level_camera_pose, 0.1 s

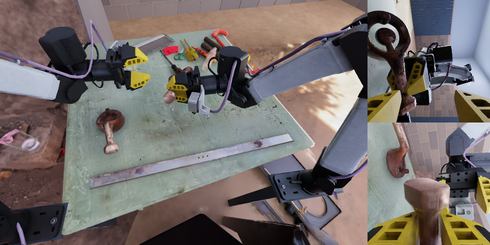R -20 340 330, -99 12 -11, -13 -99 11, 21. L -94 292 362, 99 2 16, 3 -100 -2, 55. Camera 481, 5 85 53, 100 -6 0
R495585332401512489487401511021 L476573340599502516503400498055

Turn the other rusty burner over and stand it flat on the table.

R493578332401504487495400503000 L477577339599504514503400502056
